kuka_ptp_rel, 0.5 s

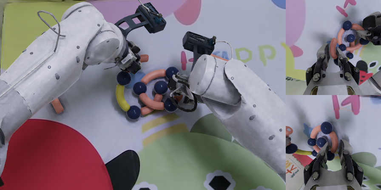R joints -52 -66 42 -84 -32 56 68, 493 -85 34, 29 22 -93, -25 -92 -29, 30. L joints 16 -80 4 -49 8 -20 -51, 554 20 78, 16 -35 -92, -84 -54 6, 19. Camera 133 23 1036, 33 -2 -94, -5 -100 0

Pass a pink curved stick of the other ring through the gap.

R: PTP_REL {A1 -0.26, A2 4.29, A3 3.24, A4 -8.93, A5 -5.79, A6 1.48, A7 9.93}
R: GRIP(30.0)
L: GRIP(0.0)
